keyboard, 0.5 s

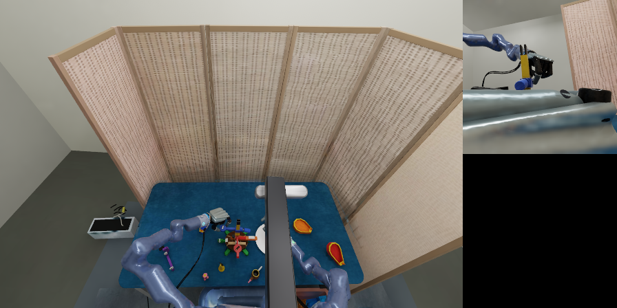R 195 1144 526, -87 -49 -2, -8 11 99, 40, tips -35 81 131, -33 141 133, -28 83 92, -42 84 79, -72 97 93. L -51 1083 480, 18 89 -42, 79 12 61, 38, tips 17 80 124, 15 139 128, 15 85 84, 29 85 71, 58 99 87. Camera 1302, 0 72 70, 100 0 0

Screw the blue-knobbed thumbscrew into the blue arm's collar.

R> a34 r8 s29 i11 e6 j1 z6 L> x38
